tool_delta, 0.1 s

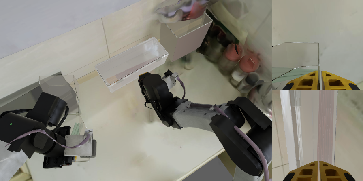R 30 747 405, -29 50 82, 27 86 -43, 0. L -181 663 111, 25 97 -3, 6 -5 -100, 2. Camera 806, 0 91 43, 100 0 0

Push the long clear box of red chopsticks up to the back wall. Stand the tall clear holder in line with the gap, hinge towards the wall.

R499504493500489492500 L528469494508500489498
